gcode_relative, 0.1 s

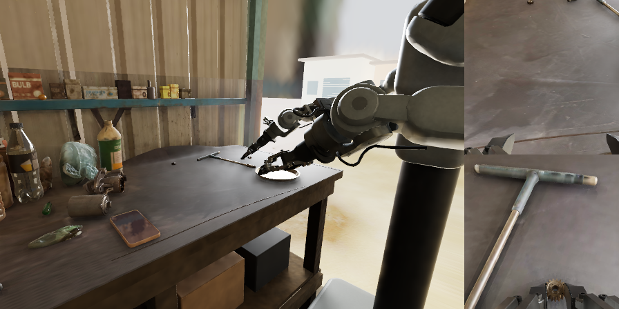R 733 -69 17, 67 24 -70, 34 -94 0, 19. L 295 330 143, 78 -22 -59, -29 -96 -2, 89. Camera -45 863 355, 65 -71 -26, -73 -68 1

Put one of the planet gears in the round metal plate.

T1 G91 G1 X-7.1 Y2.0 Z15.8 A0.0 B0.0 C0.0 S0.0
